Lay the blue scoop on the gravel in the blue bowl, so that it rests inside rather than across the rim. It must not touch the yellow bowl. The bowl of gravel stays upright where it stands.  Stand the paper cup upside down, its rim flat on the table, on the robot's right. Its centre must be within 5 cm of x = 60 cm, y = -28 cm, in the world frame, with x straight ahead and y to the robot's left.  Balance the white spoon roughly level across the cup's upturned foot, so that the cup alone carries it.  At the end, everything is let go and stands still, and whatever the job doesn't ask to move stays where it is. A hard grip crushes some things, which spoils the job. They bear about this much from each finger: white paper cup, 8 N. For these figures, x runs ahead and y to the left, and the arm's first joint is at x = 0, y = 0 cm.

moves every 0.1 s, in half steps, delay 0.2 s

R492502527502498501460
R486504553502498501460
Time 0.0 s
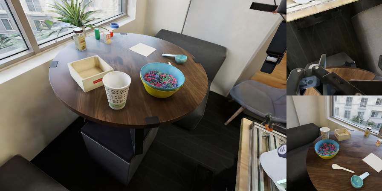C544 R583543323508598481425493434088e684482284

R478508581504496501460
R472512601502494501468
R467512609502494501477
R472508586503494499487
R472508586503494499495
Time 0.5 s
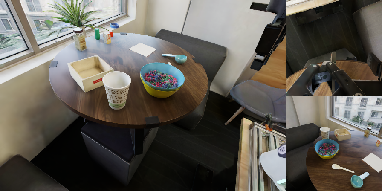C544 R581544331506598483426493434053e682481286

R471510587504492500500
R469512599506492500500
R476508581504492500500
R474512584504492500500
R472514590504492500500
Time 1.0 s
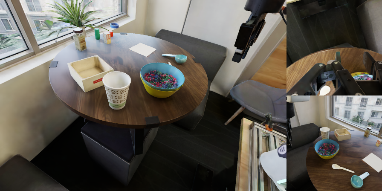C544 R577548345505599485427493431044e674478291

R468516601506492500500
R475512583504492500500
R474514584504492500500
R472516590504492500500
R470518602506490502500
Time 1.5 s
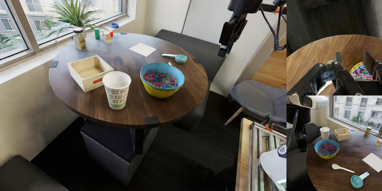C544 R573551358505599488430495429044e667476297

R477514583504492501500
R475516587504492500500
R473516593504492500500
R470518602506492500500
R476514585504492500500
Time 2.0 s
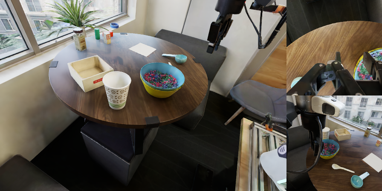C544 R569555371503599491432495427044e660475302

R475516589504492500500
R473516593506492500500
R471518605506492500500
R478514586504492500500
R477516590504492500500
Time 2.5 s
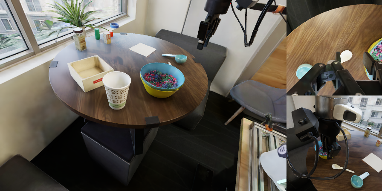C544 R565559384502600494435496424044e652476309

R475516595504492500500
R470518606506492500500
R475514587504494500500
R474516591504492500500
R473516594504492500500
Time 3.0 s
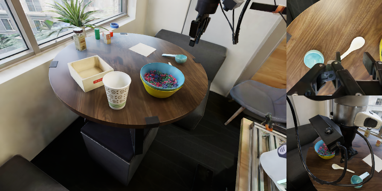C544 R561562398501600496437498422044e644477316

R468518606504492501500
R475514587502494501500
R473518588502494501500
R470518585501494503500
R469518582501494503500
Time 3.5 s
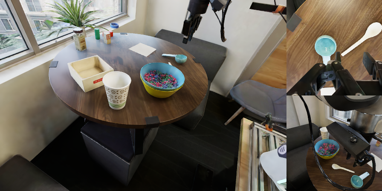C544 R558566412501600499439500421044e637481323

R470518579501494503500
R475514565
R478514554
R479514543
R481514538
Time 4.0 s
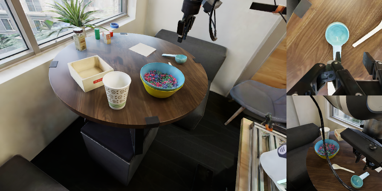C544 R556569422502600501441502419044e630485330

R483514534
R485512533
R485512533
R486512531
R487510529
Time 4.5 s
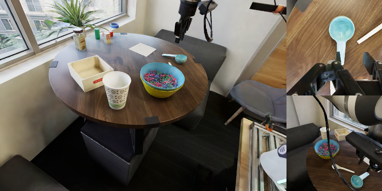C544 R554572426502600501441502419044e627487333

R488506525
R490502522
R491498518
R490498515
R490498515
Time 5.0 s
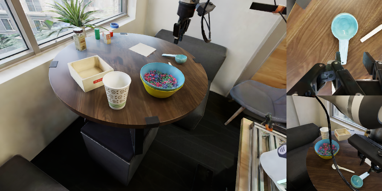C544 R554574428502600501441502419044e626488335

R492500514
R496500511
R498502506
hold
hold
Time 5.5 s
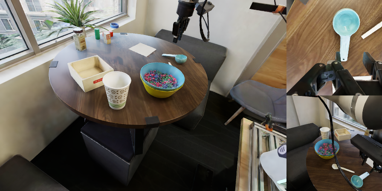C544 R553574430500600500442501419044e625489336

R502498494
R502498494
R502498494
R502498494
R502498494
R502498494
R502498494
R502498494
R501498496
R501496496
R501496496
R501496496
R501496498
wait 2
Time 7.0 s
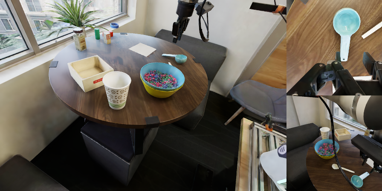C544 R553574430501600500442500419044e625490336

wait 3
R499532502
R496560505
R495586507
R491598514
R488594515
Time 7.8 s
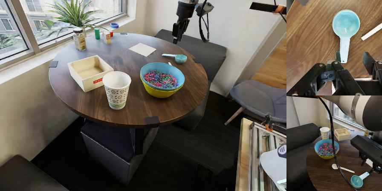C544 R553576430501600499442500419044e625490336

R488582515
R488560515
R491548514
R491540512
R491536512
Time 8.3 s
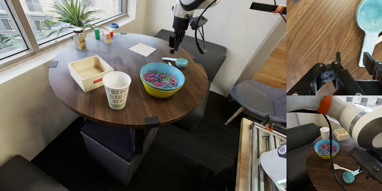C544 R553589430502600499442500419044e622492339

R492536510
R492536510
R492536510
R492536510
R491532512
